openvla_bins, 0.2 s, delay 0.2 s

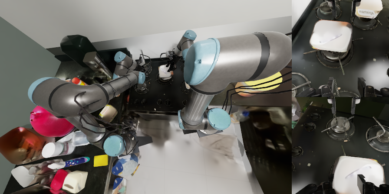R 193 -248 899, -25 42 87, -17 -90 39, 48. L 11 -203 921, 61 21 76, 17 90 -39, 49. Camera 954, -20 -35 -91

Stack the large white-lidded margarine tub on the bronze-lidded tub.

137 126 137 129 129 132 154 138 124 138 128 131 131 143
